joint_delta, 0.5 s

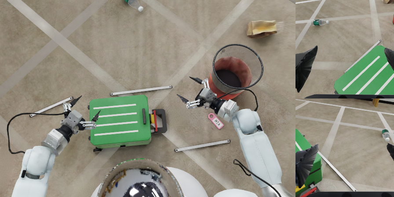R joints -71 49 28 95 25 5 -41, 487 -205 334, 67 71 -24, 74 -66 12, 92. L joints 88 -49 -39 -125 -20 20 25, 430 185 392, 75 -53 -41, -63 -75 -20, 92. Camera 99 -10 1425, 30 -3 -95, -10 -99 0

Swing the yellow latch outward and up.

R723522310253398575293486 L188617768627571593705500
